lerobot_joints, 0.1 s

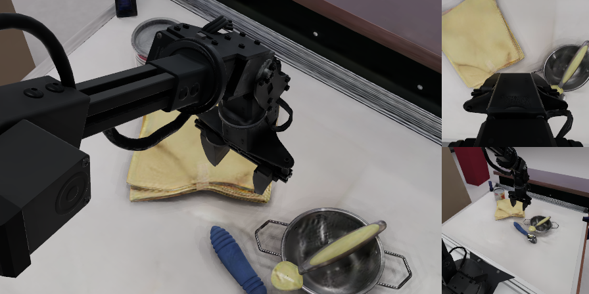R joints 2 12 20 6 51 0, 328 17 92, 10 3 -99, -3 -100 -3, 45. Camera 26 -170 621, 47 33 -82, 57 -82 0
{"j1.pos": 2.1, "j2.pos": 12.5, "j3.pos": 20.4, "j4.pos": 5.7, "j5.pos": 50.5, "j6.pos": 0.2, "grip.pos": 80}

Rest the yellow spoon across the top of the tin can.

{"j1.pos": -5.5, "j2.pos": 13.1, "j3.pos": 18.0, "j4.pos": 5.1, "j5.pos": 53.8, "j6.pos": 0.7, "grip.pos": 79}
